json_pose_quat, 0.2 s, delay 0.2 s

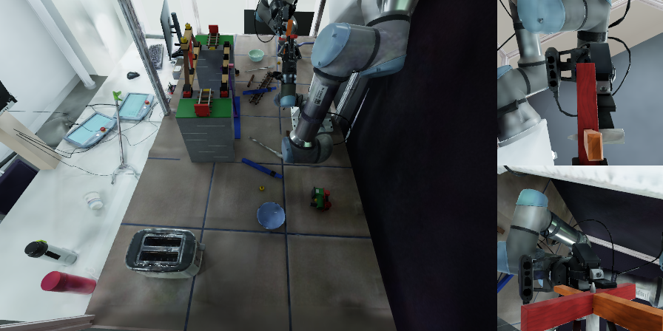R 260 -64 519, -20 92 -32, -37 23 90, 26. L 223 -7 507, 2 -75 66, 90 30 31, 20. Camera 384 1118 1019, 2 -57 -82, -100 -5 1
{"right": {"position": [0.260, -0.064, 0.519], "rotation": [0.031, -0.216, 0.784, 0.581], "gripper": 0.026}, "left": {"position": [0.223, -0.007, 0.507], "rotation": [0.774, 0.342, 0.228, -0.483], "gripper": 0.020}}

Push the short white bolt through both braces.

{"right": {"position": [0.263, -0.074, 0.523], "rotation": [0.032, -0.215, 0.785, 0.581]}, "left": {"gripper": 0.000}}
